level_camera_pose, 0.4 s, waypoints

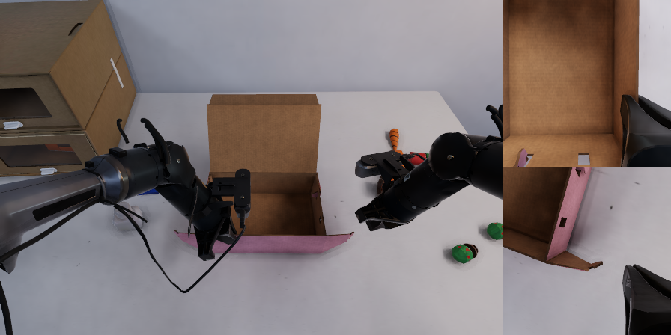R 217 488 286, -21 97 15, 93 15 32, 0. L -48 509 270, 38 92 -2, -2 -2 -100, 2. Camera 575, -1 76 65, 100 1 0
R554622322479597515593515532000 L488627317538592498498498400002

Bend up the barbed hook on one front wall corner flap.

R552629322479597515593515533000 L488627317538592498498499400000
